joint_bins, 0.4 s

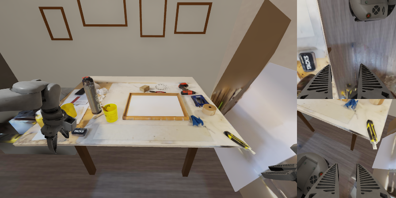R joints -105 -50 56 -115 18 -49 61, 328 -522 94, 42 22 -88, 44 -90 -1, 54. L joints -40 82 106 -106 13 22 -78, 468 491 114, 1 22 -97, -99 10 1, 85. Base. Camera 55 26 661, 84 -1 -54, -1 -100 0

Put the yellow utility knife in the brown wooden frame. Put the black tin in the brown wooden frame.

128 128 128 128 128 128 128 114 128 128 128 128 128 128 128 180 144 125 129
